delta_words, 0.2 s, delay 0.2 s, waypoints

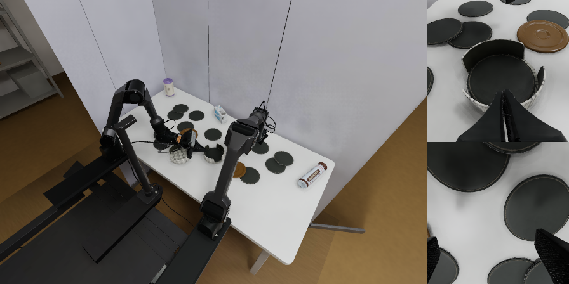R 209 825 714, 0 100 0, 77 0 64, 99. L -51 842 709, 87 50 -2, -2 0 -100, 0. Camera 890, 0 74 67, 100 0 0

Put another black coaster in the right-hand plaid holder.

R right 46 down 8 away 13 tipaway 2 cw 4 tipleft 1 open 1 L up 2 near 1 tipleft 1
